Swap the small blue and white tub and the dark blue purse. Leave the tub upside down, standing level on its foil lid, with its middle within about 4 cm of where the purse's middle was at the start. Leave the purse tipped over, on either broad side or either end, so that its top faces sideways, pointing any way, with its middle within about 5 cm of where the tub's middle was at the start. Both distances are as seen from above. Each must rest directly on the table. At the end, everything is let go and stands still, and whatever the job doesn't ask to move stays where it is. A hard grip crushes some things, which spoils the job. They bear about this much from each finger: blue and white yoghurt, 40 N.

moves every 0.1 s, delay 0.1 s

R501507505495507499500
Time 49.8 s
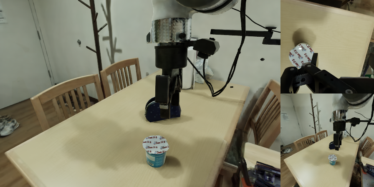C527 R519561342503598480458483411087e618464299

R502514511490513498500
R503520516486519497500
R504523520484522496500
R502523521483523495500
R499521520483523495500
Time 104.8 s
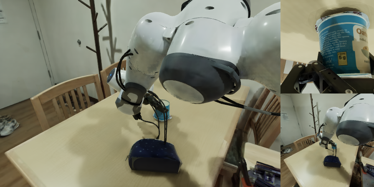C527 R529618441569565532460498591072e528512327

R509505503
R509503503500503500490
R509504502500503501490
R510507502500503501490
R510509502500503501490
R510508502500503501490
R510508502500503501490
R510508502500504501490
R510508502500504501490
R510508502500504501490
R510508502500504501490
R510508502500504501490
R510508502500504501490
R506506500500502500490
R502504498499500500490
R502504498499500500516
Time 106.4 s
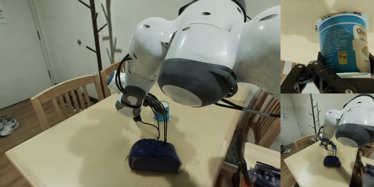C527 R529620441569565533459498591072e528514327

R502504498499501500516
R502505498499501500516
R504503498500501500511
R507499500
R510497501
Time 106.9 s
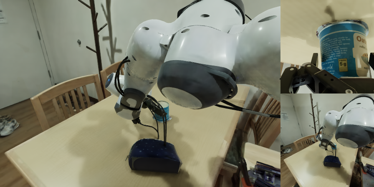C527 R527622440568565534457498590087e528515327

R509496501
R508496500
R505497498
R501497496
R499497495
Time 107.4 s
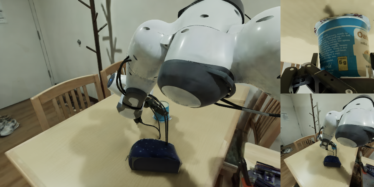C527 R529622442569564534459497591087e528515328

R499497495
R489486490
R479476486
R468464482
R461456481
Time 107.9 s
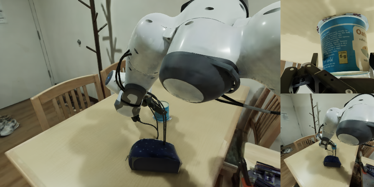C527 R526618439569565533459498591087e529512327

R459449481
R461445483
R474460491
R486476497
R496492501
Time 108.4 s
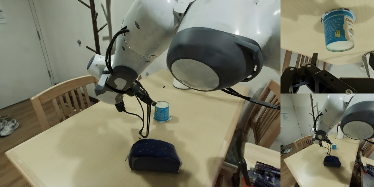C527 R512601432568566532459497591087e531505323

R501500503500500497500
R501502503500500497500
R500502504
R499502505
R497502503
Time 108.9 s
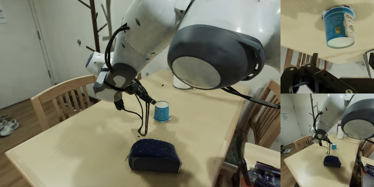C527 R513600432569565531460498592087e531505323

R497501501
R497501499
R497500498
hold
hold
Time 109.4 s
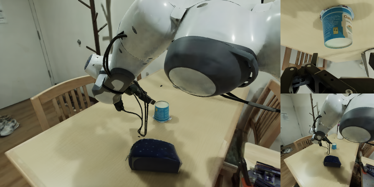C527 R512600433570564532459498591087e530507322

hold
hold
hold
hold
hold
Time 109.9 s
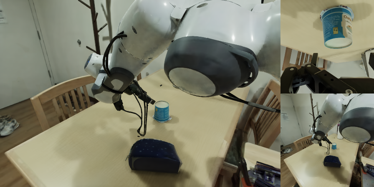C527 R512600433569564532460498591087e530507322

hold
hold
hold
hold
hold
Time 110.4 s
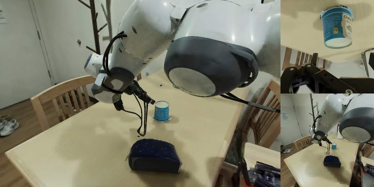C527 R512600433569564532460498591087e530507322

hold
hold
hold
hold
hold
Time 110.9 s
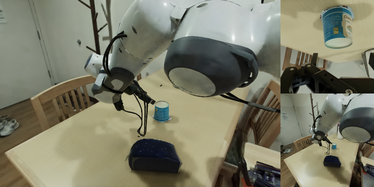C527 R512600433569564532460498591087e530507322

done
